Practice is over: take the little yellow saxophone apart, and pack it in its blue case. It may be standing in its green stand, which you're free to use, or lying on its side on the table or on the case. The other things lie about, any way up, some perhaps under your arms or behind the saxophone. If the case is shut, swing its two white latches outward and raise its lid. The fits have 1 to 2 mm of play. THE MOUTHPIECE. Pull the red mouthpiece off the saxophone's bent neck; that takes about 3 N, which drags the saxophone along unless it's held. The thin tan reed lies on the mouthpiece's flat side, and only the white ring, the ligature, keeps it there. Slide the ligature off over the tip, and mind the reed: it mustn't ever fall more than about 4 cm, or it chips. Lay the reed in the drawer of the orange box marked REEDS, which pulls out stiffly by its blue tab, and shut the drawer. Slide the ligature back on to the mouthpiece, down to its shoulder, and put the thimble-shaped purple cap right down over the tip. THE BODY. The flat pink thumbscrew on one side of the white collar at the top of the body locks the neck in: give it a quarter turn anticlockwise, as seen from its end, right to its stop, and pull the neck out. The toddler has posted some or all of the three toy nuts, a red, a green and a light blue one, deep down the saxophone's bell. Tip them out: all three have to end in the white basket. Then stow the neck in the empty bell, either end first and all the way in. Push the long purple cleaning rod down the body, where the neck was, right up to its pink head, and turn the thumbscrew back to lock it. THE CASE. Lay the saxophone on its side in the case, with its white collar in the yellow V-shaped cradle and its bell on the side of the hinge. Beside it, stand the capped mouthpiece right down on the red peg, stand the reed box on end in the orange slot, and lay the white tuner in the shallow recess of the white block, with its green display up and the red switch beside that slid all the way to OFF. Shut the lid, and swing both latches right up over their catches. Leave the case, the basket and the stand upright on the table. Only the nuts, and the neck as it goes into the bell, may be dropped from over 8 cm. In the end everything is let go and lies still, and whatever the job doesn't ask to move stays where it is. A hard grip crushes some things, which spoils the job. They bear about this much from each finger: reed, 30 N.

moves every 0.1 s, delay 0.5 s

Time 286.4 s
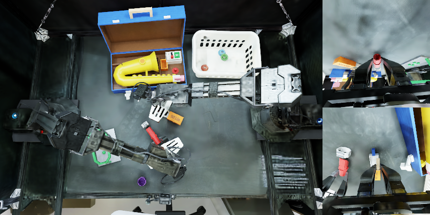C578 R502711293501600498546501589010 L492713262473589536418498442022

R499501496
R499501495
R499501495
R499501495
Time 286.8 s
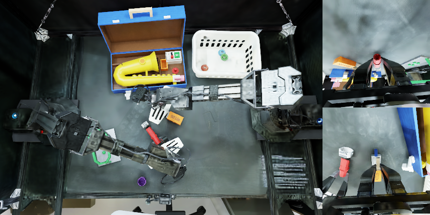C578 R501711292499600501544499590010 L492713262473589536418498442022

R500501496
hold
hold
hold
hold
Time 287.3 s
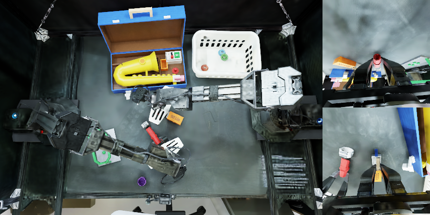C578 R501711292499600502544499590010 L492713262473589536418498442022

R500501500500500500517
R500501500500500500517
R500501500500500500512
hold
hold
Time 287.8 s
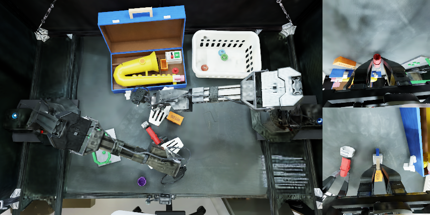C578 R501711291499600502544499590010 L492713262473589536418498442022

hold
hold
hold
hold
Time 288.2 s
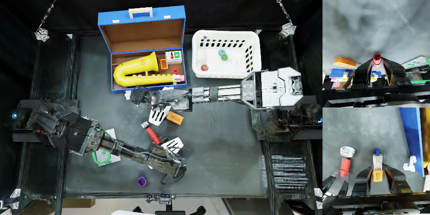C578 R501711291499600502544499590026 L492713262473589536418498442022

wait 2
R501495500
R500488500
R500482500
R497476500
R494479501
R494484501
R494489501
R494489501
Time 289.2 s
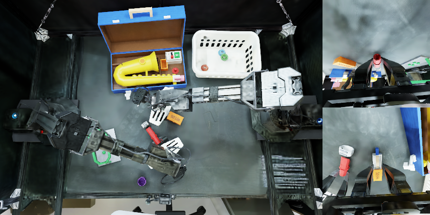C578 R502711291501600502544498590026 L492713262473589536418498442022

R494490501
R493489501500500503500
R495492500
R498496500
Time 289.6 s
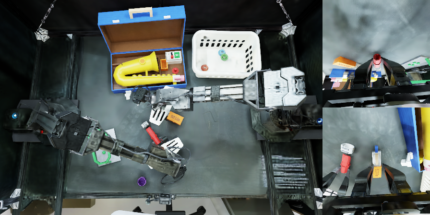C578 R502708291502600502544498590026 L492713262473589536418498442022

R499497500
R499499501
hold
hold
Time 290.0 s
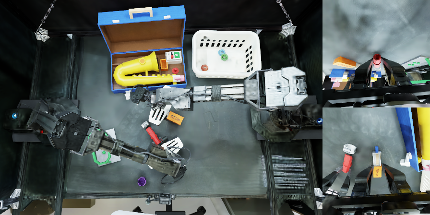C578 R501706291500600502544498590026 L492713262473589536418498442022

hold
R500489496498496501510 L500491500
R499477493497492503510 L501483500
R498465490495489505506 L501479499502505498490
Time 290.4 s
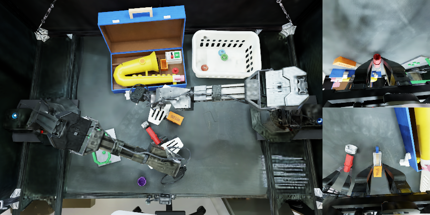C578 R501705291500600502544499590026 L492713262473589536418498442022

R498460489494488505500 L504477498503509495490
R498464490494489505500 L504478497503510494490
R499464489493489505500 L502479494504512493490
R498462489493488505500 L501481494505514493490
R499466491494489504500 L501482494505514493490
R498465492494489504500 L502481494506514493490
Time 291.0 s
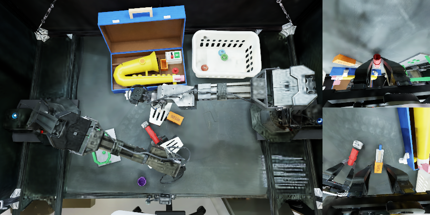C578 R500697288496600497534504594035 L491710263472588539417498444022

R498464490493488505500 L502480494506515492490
R498468492493490504500 L502481495505513493490
R498467490493489505500 L501480494505514493490
R498464489493487505500 L501478493507515492490
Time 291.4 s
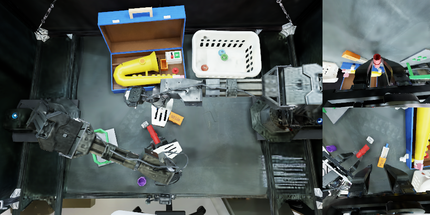C578 R500686284492599490521512597035 L492706262481587546411505454022

R498470490494489505500 L501480493505513493490
R499469489493488505500 L501479491506515493490
R498467487492486506500 L501476492507517492490
R499475491494490504500 L501480494505512493490
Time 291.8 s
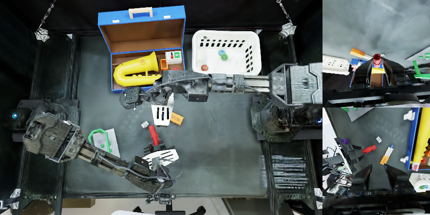C578 R499673280489597480504521598035 L493701261496584555405515471022

R498479489493489504500 L500479491505513493490
R497480487492486504500 L501477491507516492490
R496488483490483505500 L500472489509519491490
R496499482490482505500 L500471487509520491490
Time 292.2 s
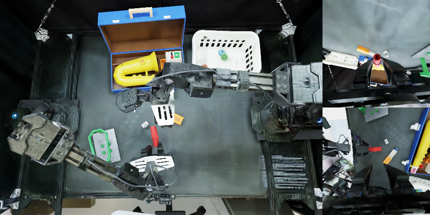C578 R499661276487595471487528595035 L493696259511579561403523489022

R496509483490482505500 L500470487509520491490
R496513483490483505500 L500470488509520491490
R497517485490484504500 L500472488508519491490
R498519487491486503500 L500476489507517492490
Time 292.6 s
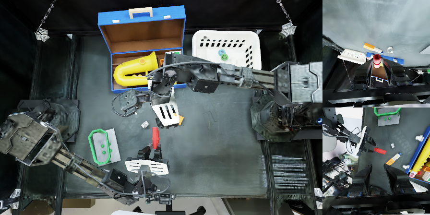C578 R499651271486591461470534589035 L493690257527572564405530507022

R499519490492489501500 L500479491506514494490
R499516495495494499500 L500486494504509496490
R499515496496496498500 L500488495503507497490
R499515496496497498500 L499489495503507497490
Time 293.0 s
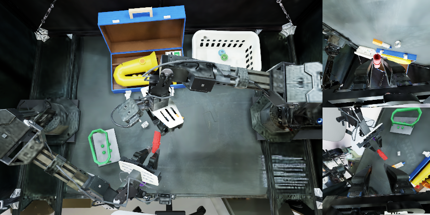C578 R498651265488585449448538576035 L494681253548562562412536532022

R499516495496497498500 L499488494503507496490
R499517495497497498500 L499488493503507496490
R499516495497496499500 L499488494503507496490
R500516494497496499500 L499488494503507497490
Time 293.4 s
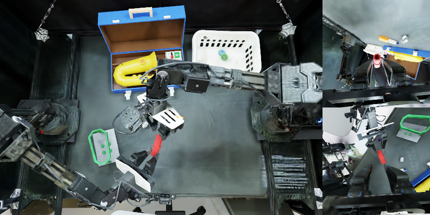C578 R498653261491581442437540566035 L494676251560555558420538546022

R501514495497497498500 L499491495502506497490
R500513496497499497500 L500493496501504498490
R500511497498500497500 L500496497
R501511498498500497500 L499497498
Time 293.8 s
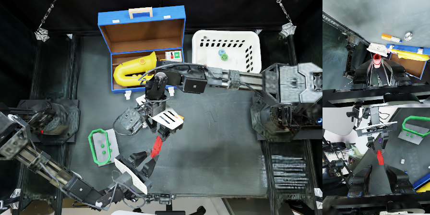C578 R497654260492580440434541563035 L494673249565551556424538552022

R501511498499499497500 L499497499
R501510498499499497500 L499497498
R501508498 L499498498
R501505498
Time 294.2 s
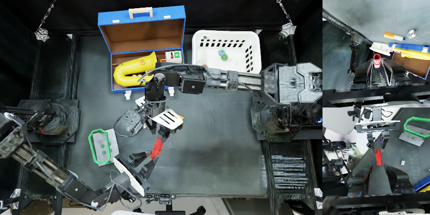C578 R497656260493579439432541561035 L494671248569548554428539558022

R500502499
hold
hold
hold
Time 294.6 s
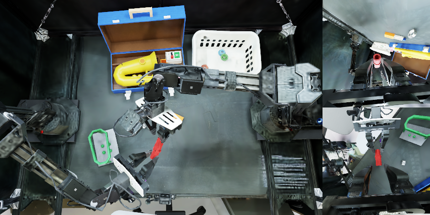C578 R497657259494579439433542561035 L494671248570548553429539558022

hold
R500504499500500502500
R500508498501499503500
R500512494
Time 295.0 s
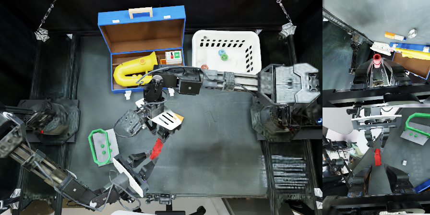C578 R497659259495578438433544560035 L494670248570548553429539559022

R500509491
R501507491
R501502494
R501501496
R500500497
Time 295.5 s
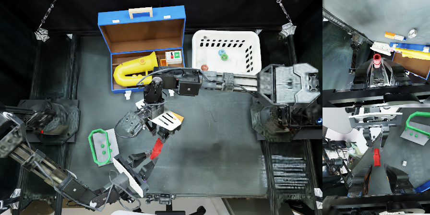C578 R497662259495578438432543560035 L494670248570548553429539559022

R500501496
R501501495
R501502495
R500502496
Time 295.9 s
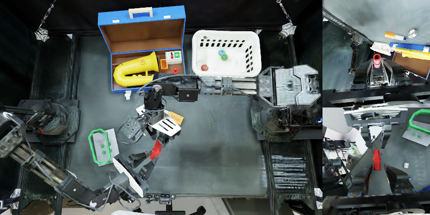C578 R497666256496579438432543559035 L494670248570548553429539559022

R500499498
R501498499
R501497501
R501496501
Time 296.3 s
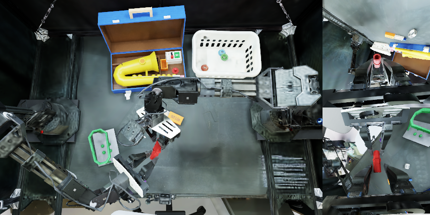C578 R497668254495579438432543560035 L494670248570548553429539559022

R500496501
R501497500
hold
hold
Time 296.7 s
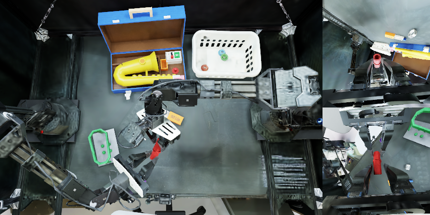C578 R497669253495579438432542560035 L494670248570548553429539559022

hold
hold
hold
R500500500500500500465
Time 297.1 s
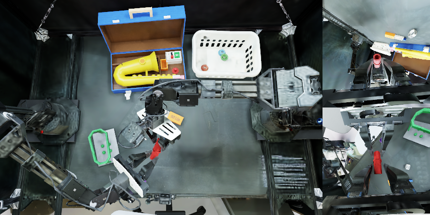C578 R497668253495579439432542560035 L494670248570548553429539559022

R500500500500500500465
R500500500500500500478
R500500500500500500480
R500500500500500500480
R499500500500500500480
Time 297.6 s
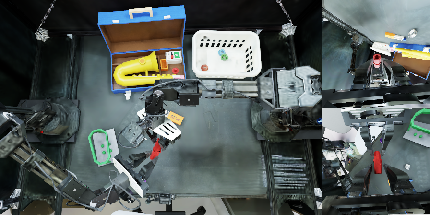C578 R497668253494579439432542560029 L494670248570548553429539559022

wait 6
L501500500500500500516
L501500501500499500516
L500500500500500500513
hold
hold
hold
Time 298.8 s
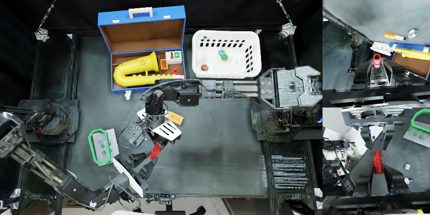C578 R497668253494579439431542560021 L494670248570548553429539559022

hold
hold
hold
L493495495
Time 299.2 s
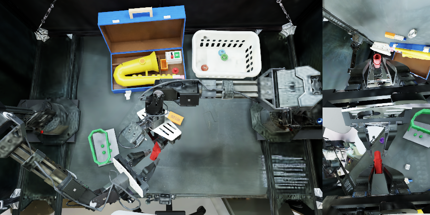C578 R497668253494579439431541560021 L494670248570548553429539559036

L487492491
L484489488
L488490489
L491491492
L492492493
L492491492
L493492492
L493491493
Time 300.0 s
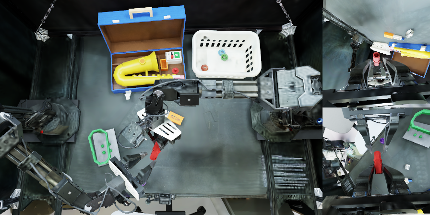C578 R497668253494579439431541560021 L491669246570548553429539558036

L493492493
L494491493
L495492493
L497494495
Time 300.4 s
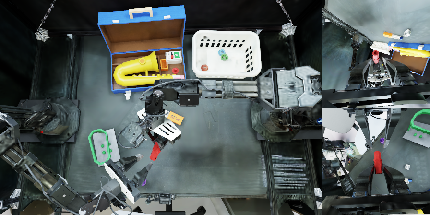C578 R497668253494579439431541560021 L488667244570548553429538558036

L499495497
L500496497
L500496497
L500497497
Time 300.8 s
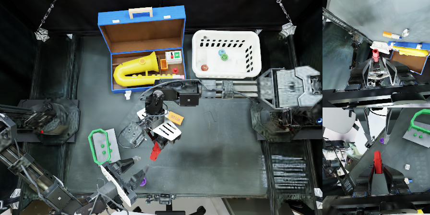C578 R497668253494579439431541560021 L486666242570548554429539558036

L500498499
hold
hold
hold
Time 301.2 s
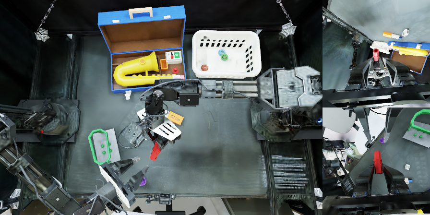C578 R497668253494579439431541560021 L485665242570548553429539558036

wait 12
R512494506
R523488512
R531483520
R533481527
R534483530
R525488522
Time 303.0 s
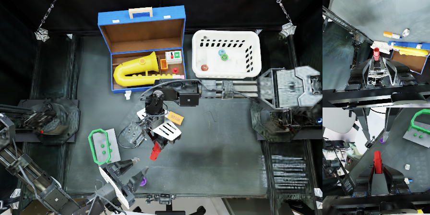C578 R497668253494579439431541560021 L485664241570548553429539559036

R523491524503502497490
R524493528506503494490
R528491535509504493490
R521493528507503494490
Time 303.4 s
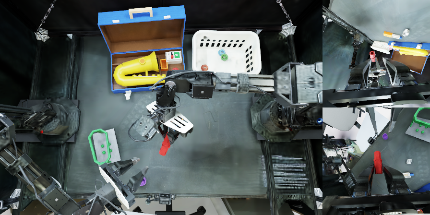C578 R506663259495579439430541559021 L485664241570548553429539559036

R519496530508503494490
R519497534509504493490
R520494542511505492490
R514494533508504495490
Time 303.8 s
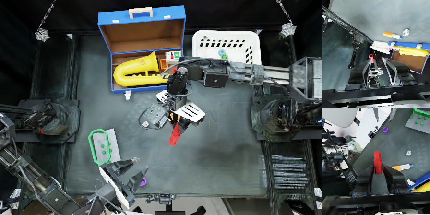C578 R514659267496582442432540561021 L485664241570548553429539559036

R512495533509504495490
R512496537510504494490
R514497544511504493490
R509499534508504494490
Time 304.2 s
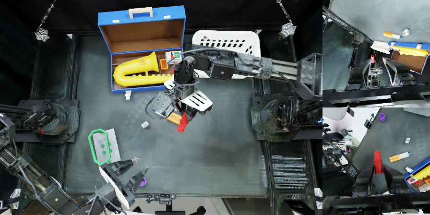C578 R520657277502587450437539567021 L485664241570548553429539559036

R508503535508504494490
R508504539510504493490
R509505546511504492490
R506504536508504494490
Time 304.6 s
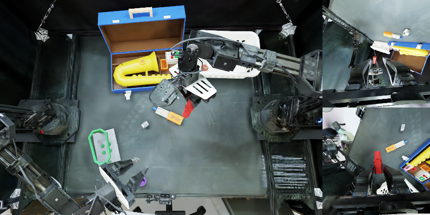C578 R525655288506592460442535573021 L485664241570548553429539559036

R505508535509504493490
R504511539510504492490
R504513545512504491490
R504510534508503494490
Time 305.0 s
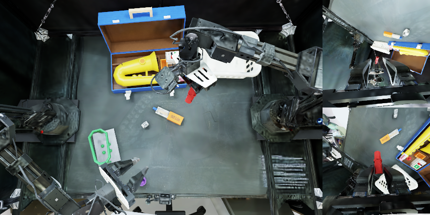C578 R527655300511595470447531579021 L485664241570548553429539559036

R502513532509504493490
R498519534511504492490
R497523537512504491490
R494527534513505491490
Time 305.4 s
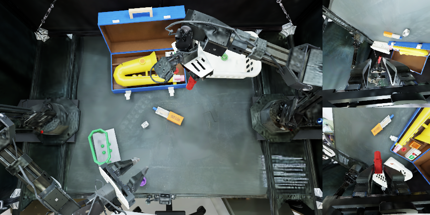C578 R528658312517596480452526584021 L485664241570548553429539559036

R491530531514506491490
R490531528514505491490
R488533524514504490490
R486534519514504490490
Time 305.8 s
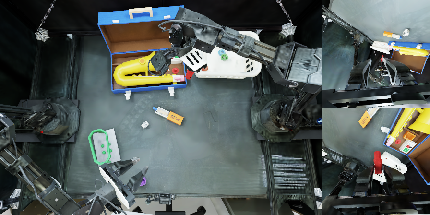C578 R527663322525596490456520587021 L485664241570548553429539559036

R486532516513503491490
R488528514510502494490
R491525513507502496490
R493521512505501497490
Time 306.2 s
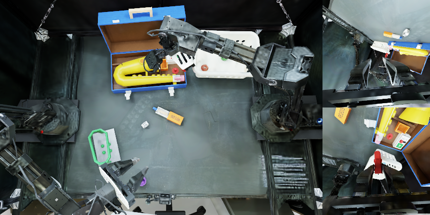C578 R524673332534594503463511592021 L485664241570548553429539559036

R494517510504501498490
R497510507503501499490
R498508506
R499508505
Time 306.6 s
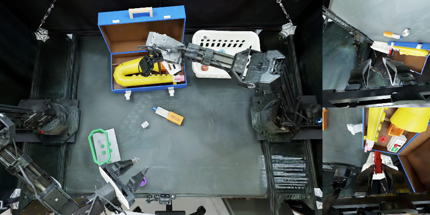C578 R519685337543589513466503594021 L485664241570548553429539559036

R499508505
R500507505
R500507505
R500507505
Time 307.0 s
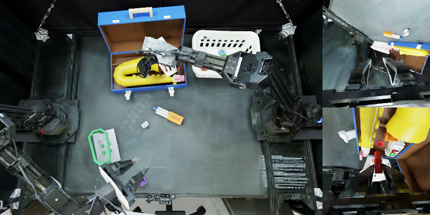C578 R517691339545588515467501594021 L485664241570548553429539559036

R501507505
R501504505
R502501504
R503499504
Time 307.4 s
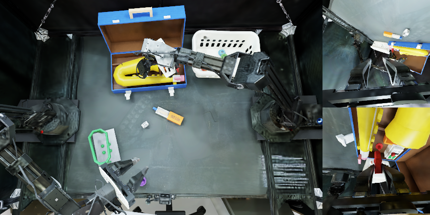C578 R516694339544588515467501594021 L485664241570548553429539559036

R503499504
R503498504
R503499504
R502499503
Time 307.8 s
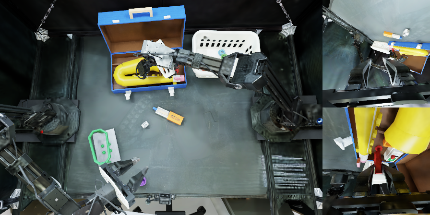C578 R516696340544588515467500594021 L485664241570548553429539559036

R502500502
hold
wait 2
R501501502
R502504504500500501490
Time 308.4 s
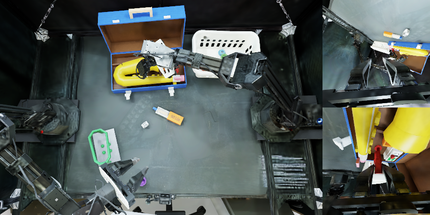C578 R516696340545588516467500594021 L485664241570548553429539559036

R502505504
R501503504
R501499502
hold
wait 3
